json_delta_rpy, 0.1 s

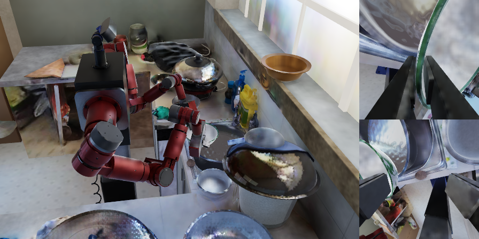R 403 -98 162, 14 37 -92, -36 -85 -40, 78. L 409 149 112, 23 -40 -88, 44 -76 47, 9. Camera 153 -1248 1134, 11 82 -56, 99 -14 0

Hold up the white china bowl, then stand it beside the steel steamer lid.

{"right": {"position": {"x": 1.7, "y": 22.1, "z": 2.3}, "rotation": {"roll": 0.7, "pitch": -1.0, "yaw": -1.0}}, "left": {"grip": 0.00}}
